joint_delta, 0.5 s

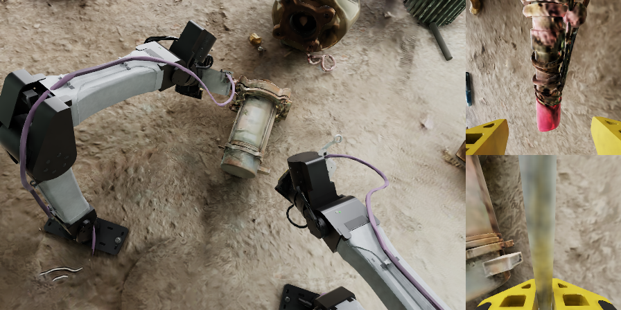R joints 40 71 47 -34 14 56, 259 -142 118, 54 15 -83, -24 -91 -33, 8. L joints -21 105 83 -31 -13 70, 460 174 143, 62 0 -78, -78 -5 -62, 59. Camera 0 -13 747, 40 4 -91, 30 -95 9

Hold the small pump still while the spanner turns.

R351693681311321392492 L494482498485485491501
